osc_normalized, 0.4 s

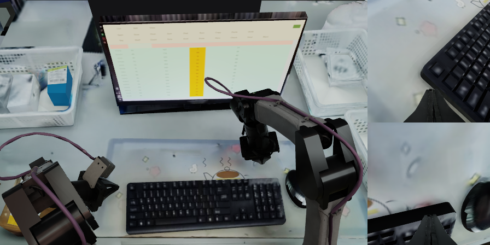R 330 -168 67, -9 -27 -96, -2 -96 28, 0. L 257 263 65, 38 -66 -64, -72 -65 25, 0. Camera -119 77 883, 59 -2 -81, -3 -100 0

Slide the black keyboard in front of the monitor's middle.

[-0.014, -0.061, 0.322, 0.031, -0.074, -0.002, 0.60, 0.016, 0.027, 0.317, 0.058, 0.020, 0.071, 0.60]
